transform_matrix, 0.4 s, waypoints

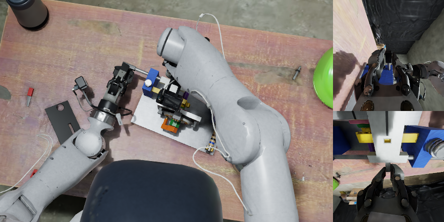R 483 -5 111, 0 0 -100, 24 97 0, 12. L 474 153 106, 97 -24 -2, 1 -1 100, 17. Camera 181 -15 1303, 15 2 -99, 15 -99 0
right matrix: -0.971 0.239 0.003 0.483 0.239 0.971 -0.002 -0.005 -0.003 -0.002 -1.000 0.111; gripper: 0.012
left matrix: 0.239 0.013 0.971 0.474 0.971 -0.011 -0.239 0.153 0.007 1.000 -0.015 0.106; gripper: 0.017

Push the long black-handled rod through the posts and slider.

right matrix: -0.971 0.239 0.001 0.483 0.239 0.971 -0.002 -0.004 -0.002 -0.001 -1.000 0.111; gripper: 0.000
left matrix: 0.251 0.006 0.968 0.471 0.968 -0.008 -0.250 0.140 0.006 1.000 -0.008 0.106; gripper: 0.000
